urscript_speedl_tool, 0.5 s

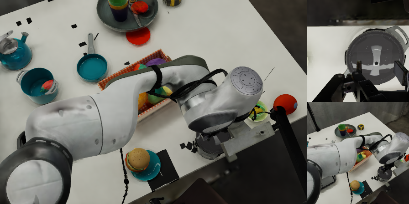R 192 914 304, -1 100 -1, -90 -1 -43, 55. Camera 1040, 0 91 41, 100 0 0

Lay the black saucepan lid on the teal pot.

speedl(in_tool([0.001, 0.001, 0.024, 0.00, 0.01, 0.00]), a=5)
rq_move(150)
